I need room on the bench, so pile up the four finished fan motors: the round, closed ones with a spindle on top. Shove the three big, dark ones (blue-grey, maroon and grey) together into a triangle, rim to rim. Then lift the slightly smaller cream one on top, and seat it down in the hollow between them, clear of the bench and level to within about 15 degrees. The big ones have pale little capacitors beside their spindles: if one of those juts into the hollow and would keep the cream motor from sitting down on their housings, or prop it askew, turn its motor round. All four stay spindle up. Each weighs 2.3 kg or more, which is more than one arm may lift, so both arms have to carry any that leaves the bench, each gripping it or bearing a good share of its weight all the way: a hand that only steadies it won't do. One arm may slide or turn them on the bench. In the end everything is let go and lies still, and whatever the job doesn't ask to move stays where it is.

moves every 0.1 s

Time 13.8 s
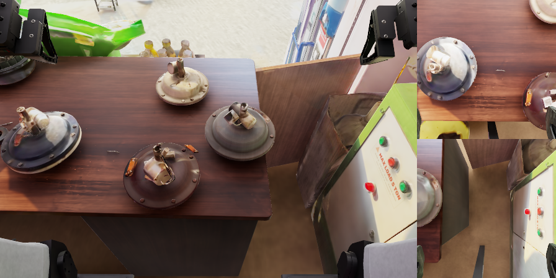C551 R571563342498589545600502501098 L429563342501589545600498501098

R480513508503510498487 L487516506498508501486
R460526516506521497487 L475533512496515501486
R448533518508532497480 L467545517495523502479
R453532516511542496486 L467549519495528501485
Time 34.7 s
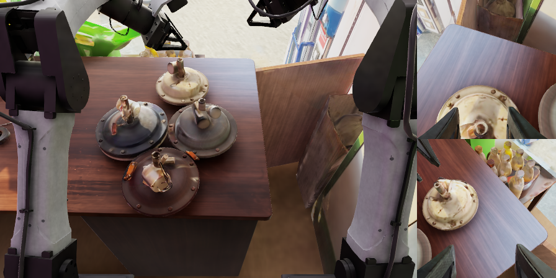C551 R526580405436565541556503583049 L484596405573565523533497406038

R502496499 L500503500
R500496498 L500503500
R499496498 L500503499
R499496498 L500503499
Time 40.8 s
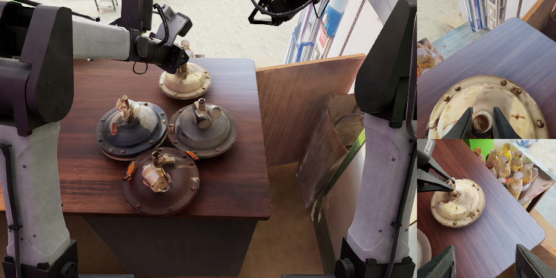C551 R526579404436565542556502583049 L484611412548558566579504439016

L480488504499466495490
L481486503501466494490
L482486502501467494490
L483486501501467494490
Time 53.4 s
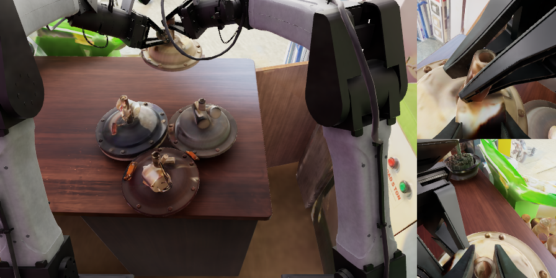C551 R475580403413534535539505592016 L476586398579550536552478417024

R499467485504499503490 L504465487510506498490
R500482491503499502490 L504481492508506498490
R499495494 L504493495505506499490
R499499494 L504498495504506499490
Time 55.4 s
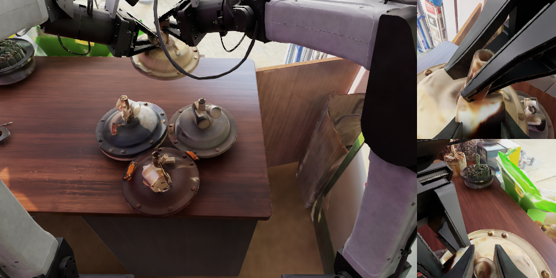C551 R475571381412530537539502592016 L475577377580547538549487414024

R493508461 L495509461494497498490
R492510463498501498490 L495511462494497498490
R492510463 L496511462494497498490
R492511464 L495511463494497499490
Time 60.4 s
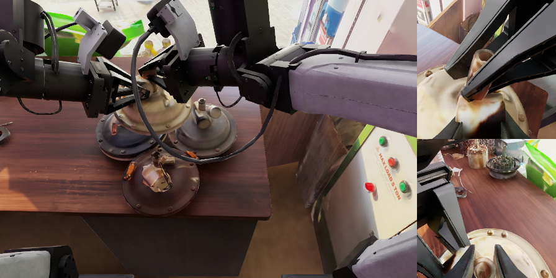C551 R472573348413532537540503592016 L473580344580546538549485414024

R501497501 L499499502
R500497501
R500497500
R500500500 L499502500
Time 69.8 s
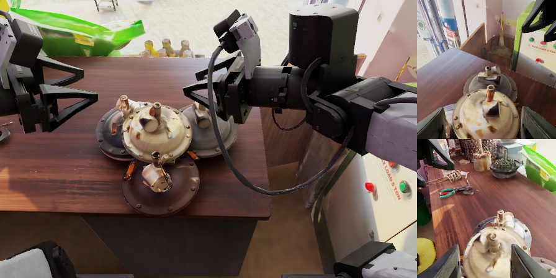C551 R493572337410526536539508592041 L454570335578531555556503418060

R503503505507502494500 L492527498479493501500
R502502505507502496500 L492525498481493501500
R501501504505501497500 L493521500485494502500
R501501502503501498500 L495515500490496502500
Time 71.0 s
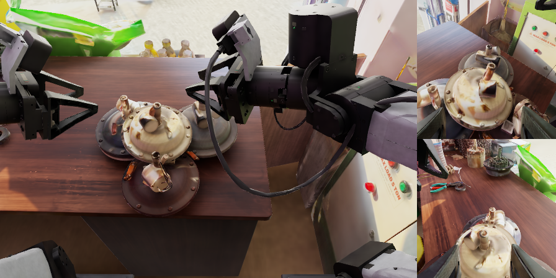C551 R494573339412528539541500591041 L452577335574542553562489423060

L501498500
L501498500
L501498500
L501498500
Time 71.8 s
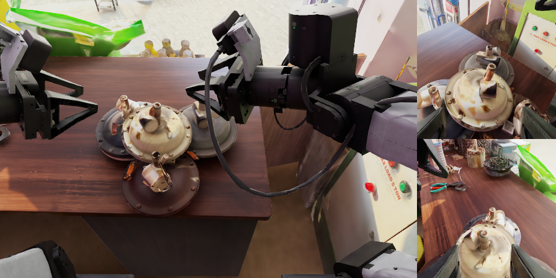C551 R494573339412528539541500591041 L452576335574542553562489423060

hold
hold
hold
hold
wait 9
done
